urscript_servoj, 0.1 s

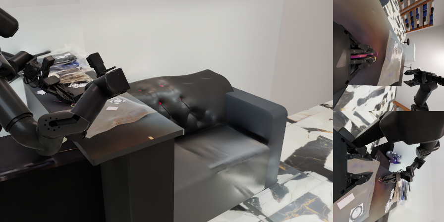R joints -37 -47 32 -115 -29 24 88, 322 -56 449, -40 77 -49, 89 47 0, 42. L joints 63 68 35 -141 48 13 -17, 332 170 358, 51 -71 -49, -81 -58 -1, 18. Camera 52 -1306 944, 43 80 -41, 88 -48 0
servoj([-0.6430, -0.8237, 0.5507, -2.0002, -0.5005, 0.4130, 1.5410]) # right
rq_move(151) # right
servoj([1.0932, 1.1871, 0.6111, -2.4652, 0.8416, 0.2313, -0.2965]) # left
rq_move(211) # left

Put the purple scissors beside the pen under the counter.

rq_move(149) # right
servoj([1.0976, 1.1677, 0.6610, -2.4947, 0.8642, 0.2867, -0.3144]) # left
rq_move(255) # left
